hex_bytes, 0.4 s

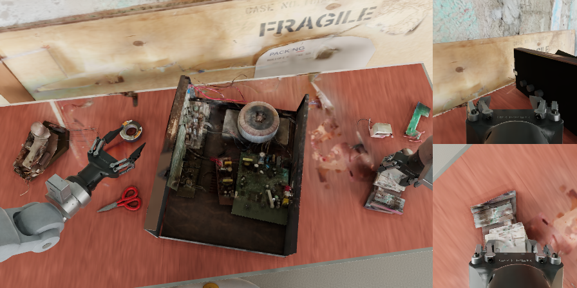R 469 878 260, -5 100 4, -81 -7 58, 55. L -205 817 349, 55 24 80, 82 3 -57, 73. Camera 914, 1 93 37, 100 -1 0

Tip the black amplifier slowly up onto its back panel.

8018136008087F87FD0008057F67FB7F3804AA5FFF
